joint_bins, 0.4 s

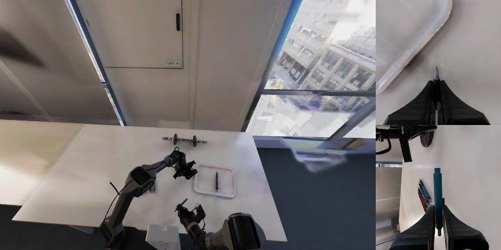R joints 97 99 -25 73 -53 63, 136 7 80, 71 51 -48, -32 -37 -87, 9. L joints -38 128 -96 -17 54 114, 349 -18 28, -1 -21 -98, -63 76 -16, 9. Camera -100 -42 952, 71 4 -71, 6 -100 1

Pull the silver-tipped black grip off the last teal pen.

128 128 128 128 128 128 0 128 130 128 127 126 129 0
